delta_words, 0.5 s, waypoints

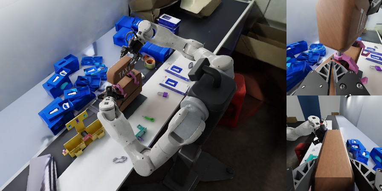R -113 879 979, -53 44 -72, -81 0 59, 60. L -190 981 867, -1 35 94, 100 1 1, 0. Camera 1227, 0 77 64, 100 0 0

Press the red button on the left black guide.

R right 1 up 26 tipaway 0 close 41 L left 2 up 2 near 7
